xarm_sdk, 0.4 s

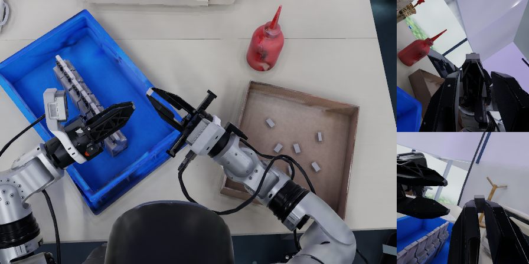R 304 18 185, 47 79 39, 70 -61 39, 8. L 284 59 178, 52 -83 21, -54 -13 83, 30. Camera -1 0 861, 34 -6 -94, -1 -100 6
right.set_servo_cartesian([303.6, 18.0, 185.2, 44.7, -56.8, -170.6])
right.set_gripper_position(80)
left.set_servo_cartesian([284.4, 58.6, 178.1, 75.6, -31.0, 39.6])
left.set_gripper_position(312)

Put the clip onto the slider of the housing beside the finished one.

right.set_servo_cartesian([302.8, 19.1, 188.3, 43.8, -56.7, -169.6])
right.set_gripper_position(0)
left.set_servo_cartesian([281.5, 53.6, 179.3, 75.1, -31.0, 38.9])
left.set_gripper_position(315)
